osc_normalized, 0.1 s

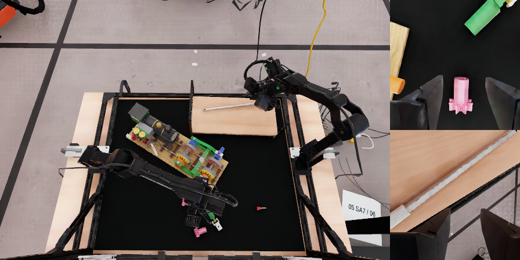R 284 -227 130, 21 54 -82, 22 79 58, 27. L -177 4 74, -1 -7 -100, -98 21 0, 38. Camera -297 6 1043, 41 1 -91, 1 -100 -1

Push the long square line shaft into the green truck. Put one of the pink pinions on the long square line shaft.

[0.019, -0.007, -0.015, -0.004, 0.026, -0.049, 0.33, 0.000, 0.000, 0.000, 0.000, 0.000, 0.000, 0.04]
